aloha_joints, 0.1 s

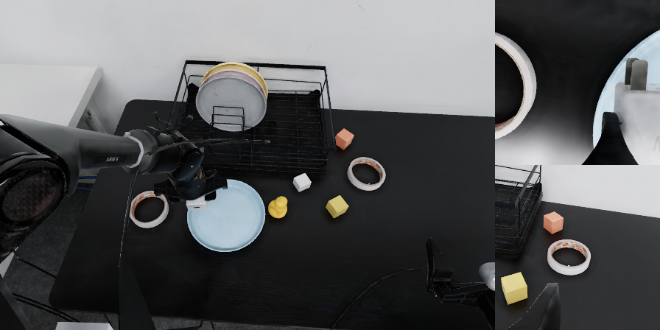R joints 0 -4 3 -3 23 -6, 172 -298 233, 95 -1 -30, 3 -99 14, 100. L joints -28 112 -55 12 30 -49, 321 152 78, 17 1 -99, 14 -99 1, 43. Camera 12 26 671, 56 2 -83, 4 -100 0
[-0.488, 1.956, -0.968, 0.213, 0.521, -0.857, 0.43, 0.004, -0.066, 0.051, -0.045, 0.409, -0.098, 1.00]

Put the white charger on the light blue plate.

[-0.552, 2.021, -0.955, 0.238, 0.434, -0.748, 0.00, 0.004, -0.066, 0.051, -0.045, 0.409, -0.098, 1.00]
